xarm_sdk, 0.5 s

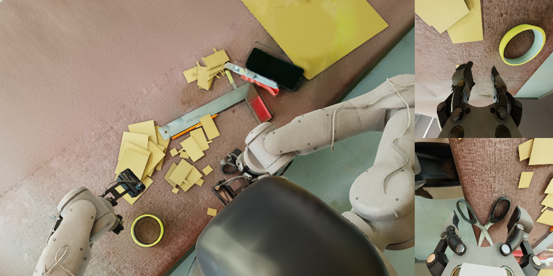R 231 -124 7, 1 26 -96, 100 0 1, 112. L 360 205 54, -1 0 -100, -100 -8 1, 36. Camera 194 25 1173, 15 -12 -98, -64 -77 0
right.set_servo_cartesian([230.6, -123.6, 6.8, 179.5, -15.3, 89.9])
right.set_gripper_position(792)
left.set_servo_cartesian([359.7, 204.9, 53.7, 179.7, -0.1, -85.2])
left.set_gripper_position(256)

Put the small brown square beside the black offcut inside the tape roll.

right.set_servo_cartesian([229.2, -112.9, 11.9, 179.8, -15.4, 90.1])
right.set_gripper_position(283)
left.set_servo_cartesian([430.1, 240.3, 33.1, 179.6, -0.1, -90.9])
left.set_gripper_position(214)
